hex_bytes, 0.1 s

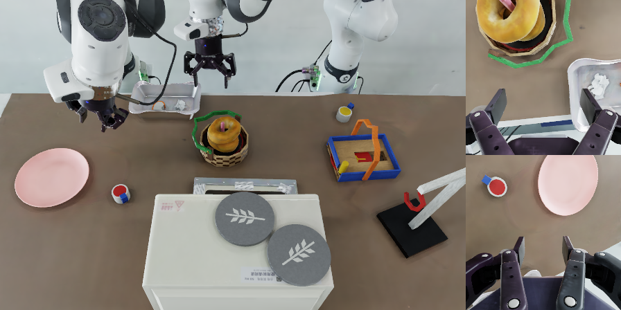R -301 636 557, -32 93 19, -90 -36 24, 47. L -42 754 812, 5 97 -23, -99 8 14, 88. Camera 887, 2 80 59, 100 -3 0

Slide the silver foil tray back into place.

8008008008008008007597C191185B7D98597C9001
